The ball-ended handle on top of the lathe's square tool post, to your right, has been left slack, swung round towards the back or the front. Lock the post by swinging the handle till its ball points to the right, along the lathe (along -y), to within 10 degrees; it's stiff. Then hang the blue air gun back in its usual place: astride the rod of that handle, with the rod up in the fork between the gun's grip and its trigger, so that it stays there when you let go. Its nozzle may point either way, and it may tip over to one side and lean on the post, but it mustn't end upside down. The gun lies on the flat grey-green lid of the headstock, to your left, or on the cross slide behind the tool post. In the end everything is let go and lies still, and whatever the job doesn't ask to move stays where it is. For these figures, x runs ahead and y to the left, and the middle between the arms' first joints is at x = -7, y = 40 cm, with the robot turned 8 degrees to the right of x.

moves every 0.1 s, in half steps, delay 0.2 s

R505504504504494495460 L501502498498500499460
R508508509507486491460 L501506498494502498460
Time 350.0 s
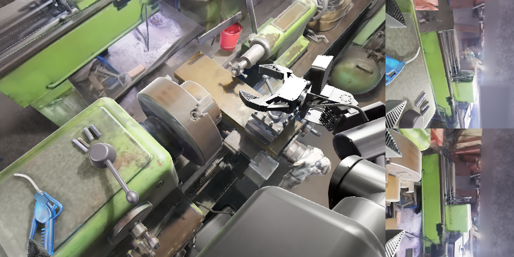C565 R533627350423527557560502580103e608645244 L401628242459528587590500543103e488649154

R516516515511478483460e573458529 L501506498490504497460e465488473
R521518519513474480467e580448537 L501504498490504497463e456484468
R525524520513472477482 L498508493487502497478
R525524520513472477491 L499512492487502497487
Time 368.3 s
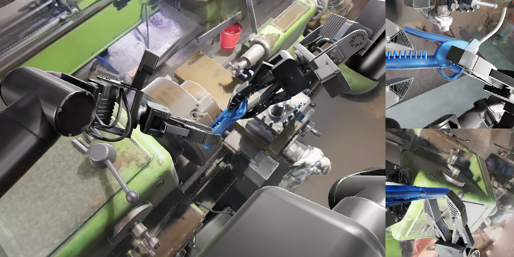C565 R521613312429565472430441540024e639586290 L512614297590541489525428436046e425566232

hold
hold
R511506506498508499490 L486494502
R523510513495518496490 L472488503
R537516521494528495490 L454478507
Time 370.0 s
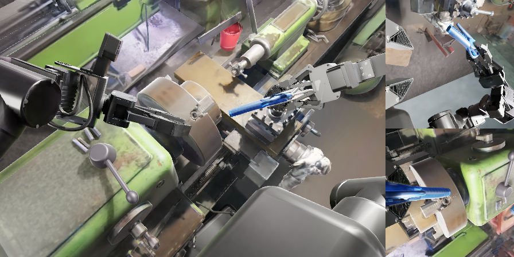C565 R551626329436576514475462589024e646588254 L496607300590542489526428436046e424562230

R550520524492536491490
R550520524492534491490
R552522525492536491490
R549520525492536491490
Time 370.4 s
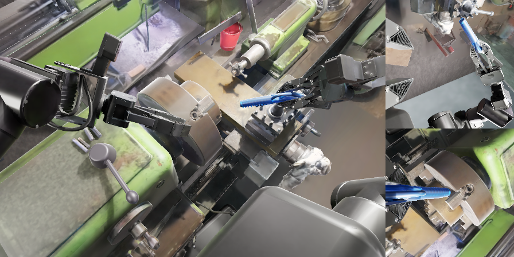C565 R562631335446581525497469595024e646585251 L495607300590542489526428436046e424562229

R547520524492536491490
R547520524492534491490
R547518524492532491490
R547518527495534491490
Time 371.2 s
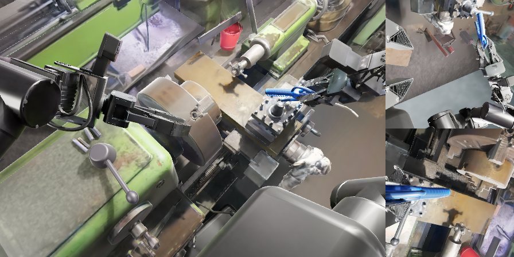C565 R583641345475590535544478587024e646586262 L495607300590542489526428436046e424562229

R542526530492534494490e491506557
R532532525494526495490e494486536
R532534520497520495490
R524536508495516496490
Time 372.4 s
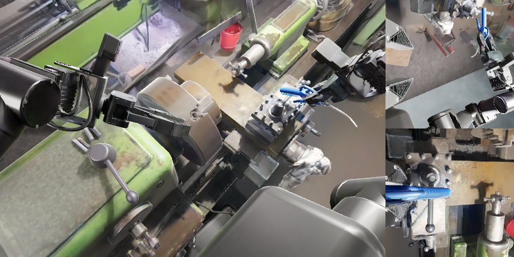C565 R595655352492594534568480571024e645584272 L495607300590542489526428436046e424562229

R512516497
R508512499498502499490 Le496510499
R503506500 Le496510499
Re499486502
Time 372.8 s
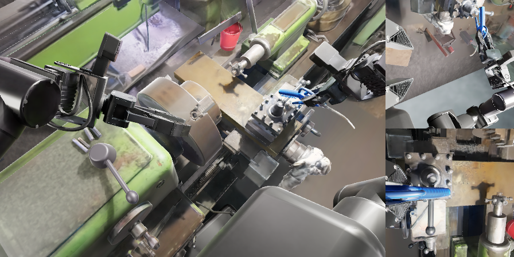C565 R595658352492594534568480571024e645580272 L495608299590542489526428436046e424562229

Re499486502
hold
hold
hold
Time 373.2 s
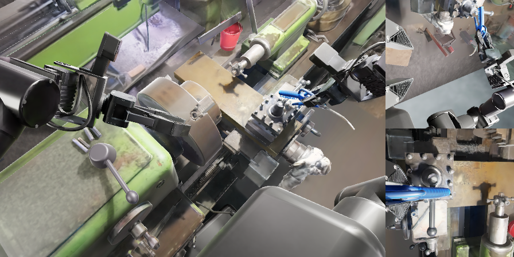C565 R595658351492594534568480571024e645579272 L495607299590542489526428436046e424563229

hold
hold
hold
hold
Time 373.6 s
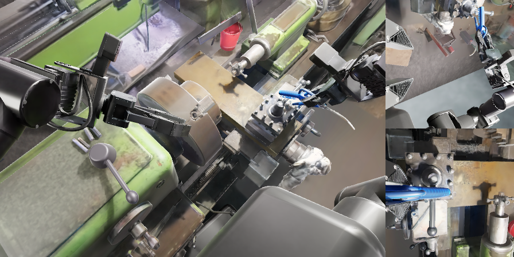C565 R596658351492594534568480570024e645578272 L495607299590542489526428436046e424563230

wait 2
R498504503
R498508506
R498512503
R499510502
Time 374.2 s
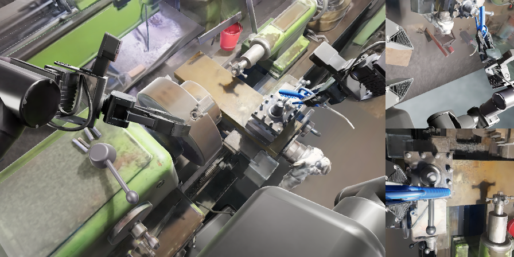C565 R595659352492594534568480570024e645578272 L495607299590542489526428436046e424563230

R498510503e499484504
R499510504e498482506
R500512503500502500490
R499512504
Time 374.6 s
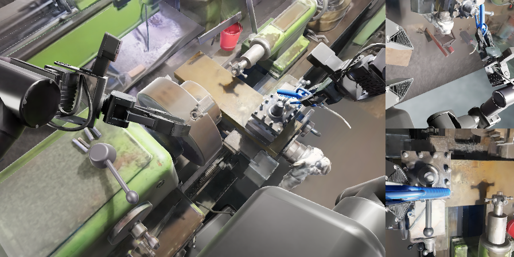C565 R595660353492594534568480570024e645577274 L495607299590542489526428436046e424563230

R496514502
R496512505
R496512505
R496512505
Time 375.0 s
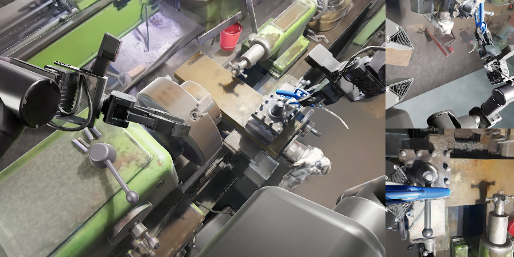C565 R594663355492593535569480570024e644577275 L495607299590542489526428436046e424563230

R496512505
R496510505
R498510506
R498512506
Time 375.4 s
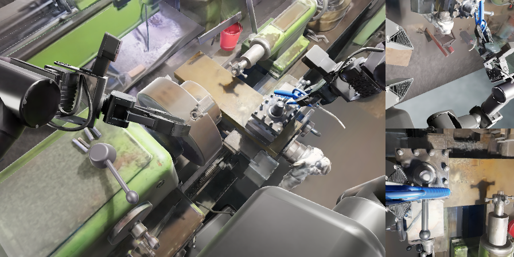C565 R593664356492593535569480570024e644577277 L495607299590542489526428436046e424563230

R496512505
R496512505
R496512505
R496512505
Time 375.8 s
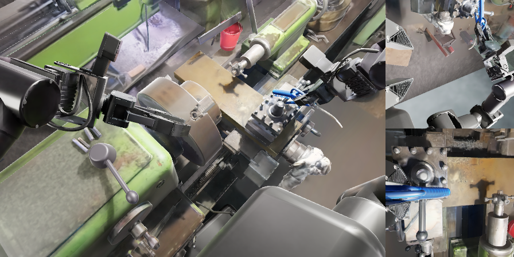C565 R592666357492593535569480570024e643578279 L495607299590542489526428436046e424563230

R496512505
R496510505
R496510505
R496512505
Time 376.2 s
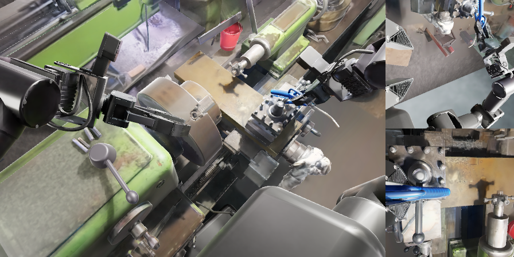C565 R591668359492593535569480570024e643578280 L495607299590542489526428436046e424563230

R496512505
R498512506
R498512506
R498512503
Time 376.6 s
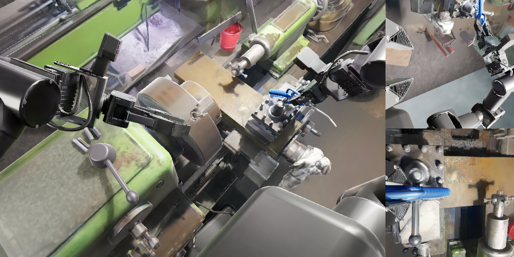C565 R591670360492593535569480570024e642579282 L495607299590542489526428436046e424563230

R499510502
R499508502
R498508503
R498508503
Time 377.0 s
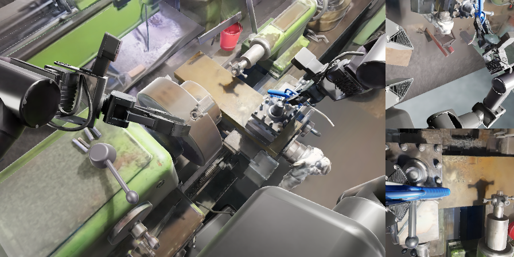C565 R590672361492593535569480570024e642579284 L495607299590542489526428436046e424563230

R499508502
R500508503
R500508503
R499508502
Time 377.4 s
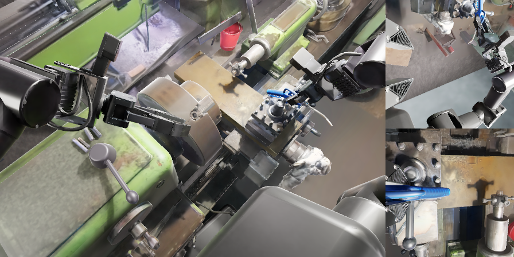C565 R590673362492593535569480570024e641579285 L495607299590542489526428436046e424563230

R499508502
R500500500
R500500500
hold
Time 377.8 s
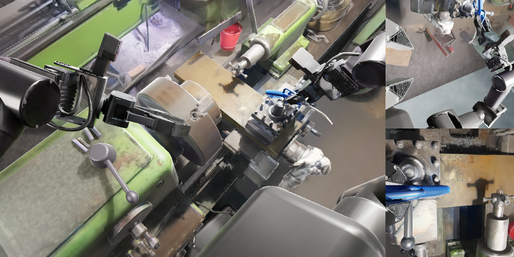C565 R590673363492593535569480569024e641579286 L495607299590542489526428436046e424563230

R501500498
R501498498
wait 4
R500500497500500500514
hold
hold
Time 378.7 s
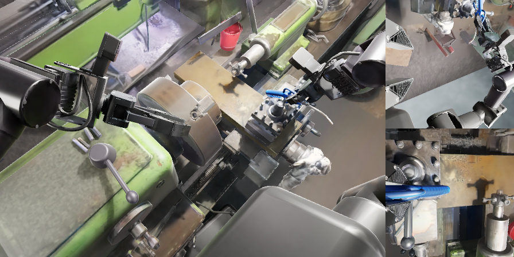C565 R590673363492593535569480570024e641579286 L495607299590542489526428436046e424563230

R501500498500500500495
R501500498500500500491
R500500500500500500492
hold
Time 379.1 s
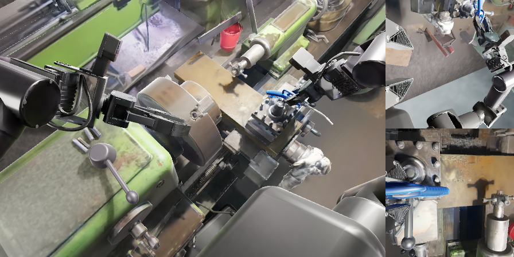C565 R590673362492593535569480570030e641579285 L495607299590542489526428436046e424563230

hold
hold
hold
R500498500500500500531
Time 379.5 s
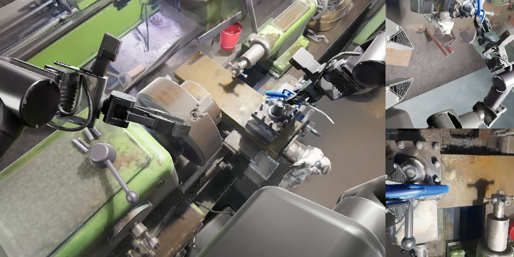C565 R590673362492593535569480570027e641579285 L495607299590542489526428436046e424563230

R501496498500500500531
R502482494500500500523
R503470487500500500508
R502448481
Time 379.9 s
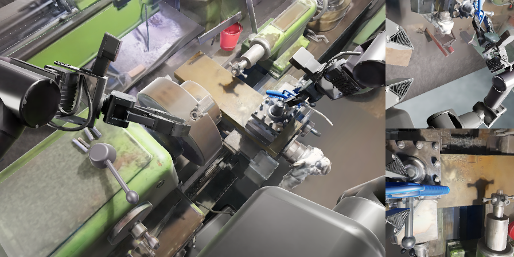C565 R590672362493594534569480570055e642579284 L495607299590542489526428436046e424563230

R503432477
R504420478
R506416477
R503448490
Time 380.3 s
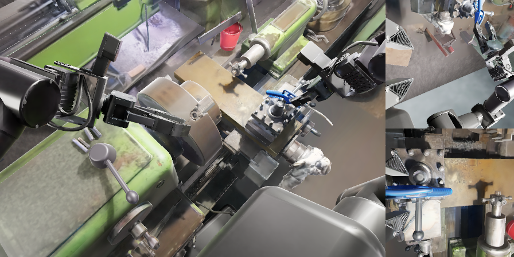C565 R591660357493594534569480570056e643578280 L495607299590542489526428436046e424563230

R499482502
hold
hold
hold
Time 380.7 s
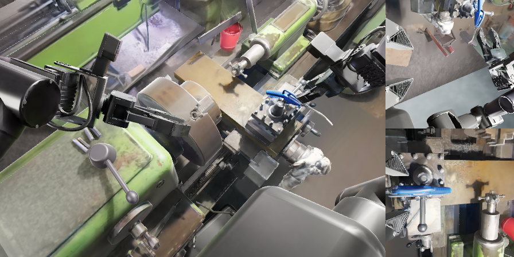C565 R591653355492593535569480570056e644577277 L495607299590542489526428436046e424563230

hold
hold
hold
hold
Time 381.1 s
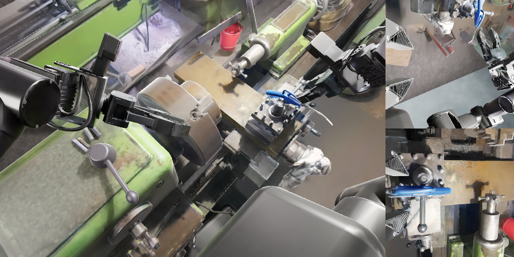C565 R591653355492593535569480570056e644577277 L495607299590542489526428436046e424563230

hold
hold
hold
hold
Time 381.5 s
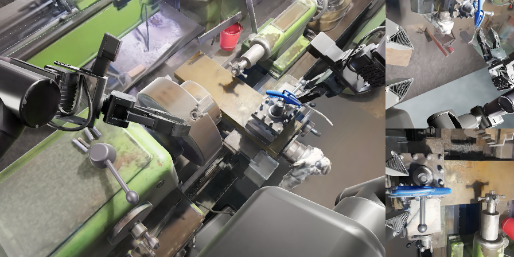C565 R591653355492593535569480570056e644577277 L495607299590542489526428436046e424563230

hold
hold
hold
hold
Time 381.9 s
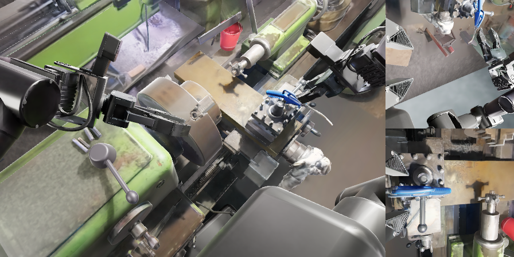C565 R591653355492593535569480570056e644577277 L495607299590542489526428436046e424563230

done
